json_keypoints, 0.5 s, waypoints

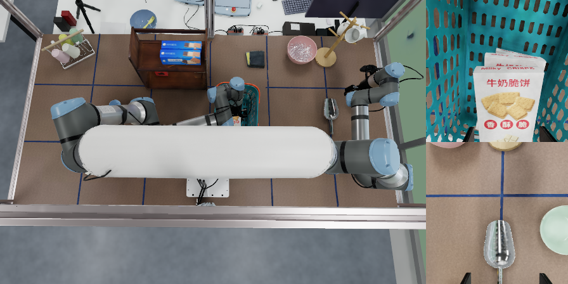R 445 -833 237, 2 13 -99, 0 -99 -13, 87. L 310 -156 128, -38 -3 -92, 8 -100 0, 87. Camera -152 -17 1611, 22 -1 -98, 0 -100 1
{"right": {"points": [441.6, -848.2, 356.3, 444.3, -779.7, 244.1, 444.8, -886.2, 230.4]}, "left": {"points": [355.2, -152.7, 239.4, 313.7, -209.2, 128.2, 305.5, -102.2, 128.7]}}

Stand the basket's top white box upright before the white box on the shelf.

{"left": {"points": [352.7, -153.2, 221.8, 310.7, -210.0, 110.8, 302.7, -102.5, 111.2]}}
